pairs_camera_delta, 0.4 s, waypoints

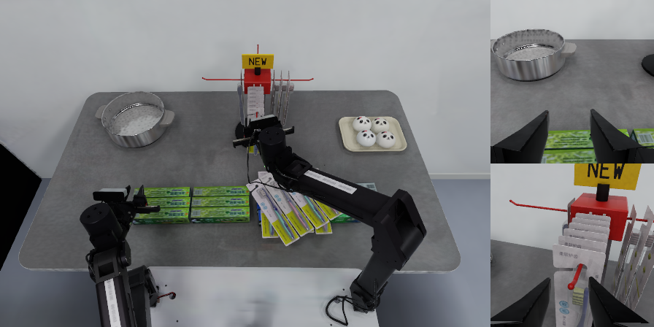R 33 -124 862, -23 -68 70, 97 -22 11, 31. L -303 71 816, 3 -58 81, 100 0 -3, 33. Camera 918, -2 -56 -83

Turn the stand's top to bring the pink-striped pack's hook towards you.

R: position x=-1 y=-7 z=+6 rotation rx=+0.3 ry=-0.1 rz=+0.2 grip=-1 | L: position x=+0 y=+0 z=+0 rotation rx=+0.1 ry=+0.0 rz=+0.0 grip=+1
